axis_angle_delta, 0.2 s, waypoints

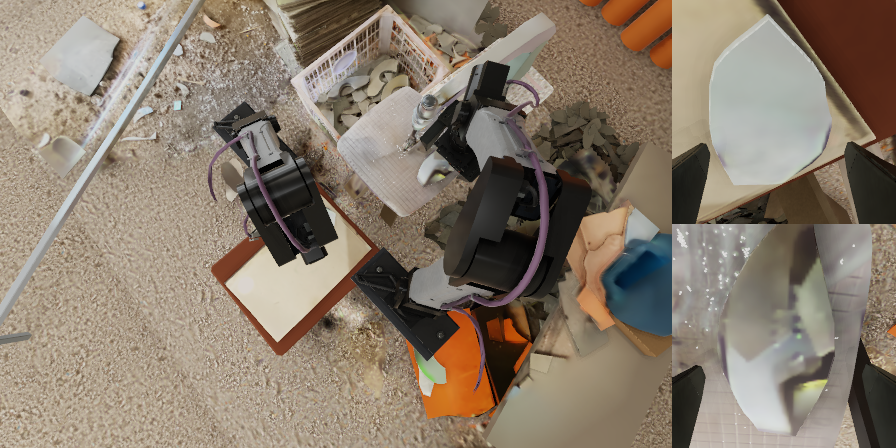R 276 -68 29, 30 2 -95, 4 -100 -1, 87. L -14 74 -177, 5 20 -98, 51 84 19, 74. Camera -91 -108 747, 12 13 -98, 74 -68 0

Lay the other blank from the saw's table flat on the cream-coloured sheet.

right position: 0.2 -0.2 -0.5; rotation: -0.38 -0.36 -0.85 1.4; gripper: 8.7
left position: -0.1 -0.5 0.5; rotation: -0.99 -0.06 -0.10 0.6; gripper: 8.3
